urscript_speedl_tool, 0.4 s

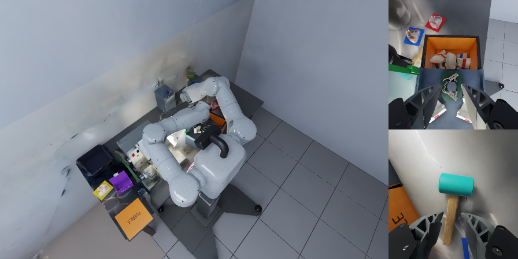R -7 1210 937, 6 100 4, -61 0 80, 33. L 101 1062 768, 22 91 35, 85 0 -53, 34. Camera 1260, 1 83 56, 100 -1 0

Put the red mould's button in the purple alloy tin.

speedl(in_tool([0.000, 0.000, 0.000, 0.00, 0.00, 0.00]), a=5) # right
rq_move(147) # right
speedl(in_tool([-0.010, -0.002, 0.017, 0.00, 0.00, 0.02]), a=5) # left
rq_move(146) # left
